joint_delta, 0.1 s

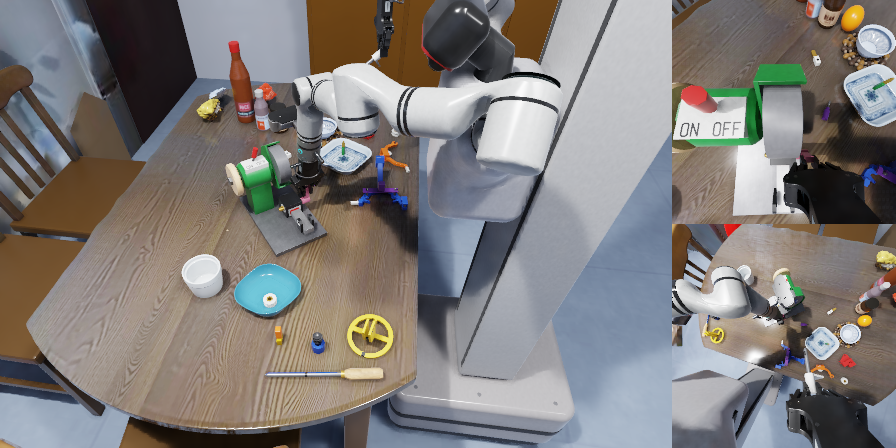R joints 55 27 -95 -104 -48 -110 218, 197 -254 396, -2 9 -100, 30 -95 -9, 16. L joints -99 -120 145 27 90 61 -186, 368 -105 77, 13 -17 -98, -78 -63 1, 16. Camera 158 725 807, 11 -70 -71, -99 -15 -1

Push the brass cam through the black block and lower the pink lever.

R500500500500500500500484 L503504504505505496497484
